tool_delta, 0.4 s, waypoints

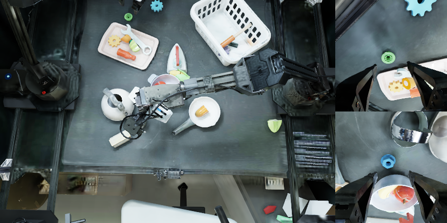R -45 814 201, 3 100 9, -80 -3 59, 56. L -150 808 610, -1 100 -2, 80 0 -59, 57. Camera 870, 0 97 22, 100 0 0

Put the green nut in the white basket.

R497499501501499499501 L493492555500500501501
